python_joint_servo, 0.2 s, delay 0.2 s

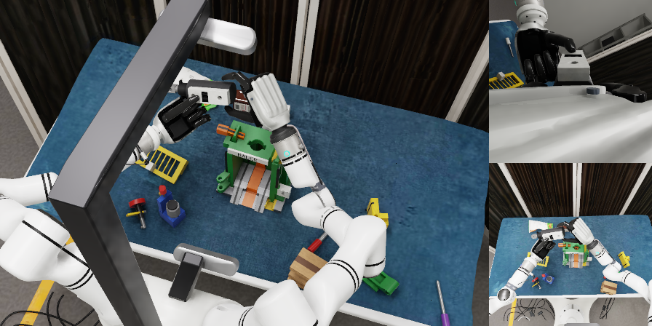R joints 55 -102 36 -59 -106 66 36, 476 50 367, -5 97 -24, 49 24 84, 61, tips -14 64 143, -27 139 142, -27 81 80, -45 84 77, -63 89 72. L joints -19 -92 -53 -110 40 26 -49, 470 112 352, 39 -52 76, 87 -6 -49, 55, tips 12 66 143, 25 137 142, 30 85 81, 49 88 78, 67 93 74. Camera -295 -242 1502, 47 16 -87, 31 -95 0
right.servo_j([0.966, -1.777, 0.621, -1.030, -1.851, 1.152, 0.621])
right.gripper.move(0.061)
right.move_thumb(-0.014, 0.064, 0.143)
right.move_index(-0.027, 0.139, 0.142)
right.move_middle(-0.027, 0.081, 0.080)
right.move_ring(-0.045, 0.084, 0.077)
right.move_little(-0.063, 0.089, 0.072)
left.servo_j([-0.330, -1.610, -0.921, -1.924, 0.694, 0.447, -0.849])
left.gripper.move(0.055)
left.move_thumb(0.012, 0.066, 0.143)
left.move_index(0.025, 0.137, 0.142)
left.move_middle(0.030, 0.085, 0.081)
left.move_ring(0.049, 0.088, 0.078)
left.move_little(0.067, 0.093, 0.074)

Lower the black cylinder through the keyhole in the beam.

right.servo_j([0.968, -1.779, 0.624, -1.033, -1.846, 1.148, 0.609])
right.gripper.move(0.026)
right.move_thumb(-0.014, 0.068, 0.142)
right.move_index(-0.026, 0.132, 0.141)
left.gripper.move(0.038)
